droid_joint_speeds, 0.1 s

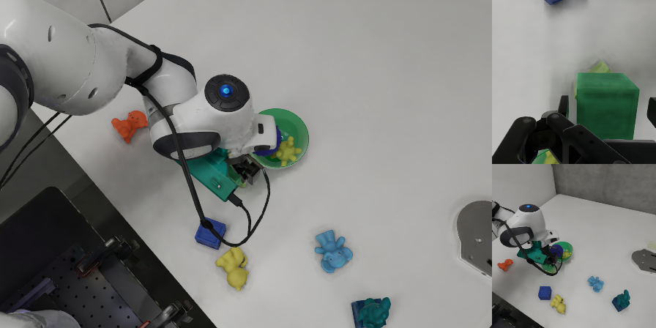R joints 41 37 -32 -130 47 154 -33, 505 39 100, -1 0 -100, -10 100 1, 78. Camera 280 -245 1082, 24 26 -94, 72 -69 0

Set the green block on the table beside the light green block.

[-0.02, 0.03, 0.03, 0.01, 0.03, 0.02, -0.02, 0.10]
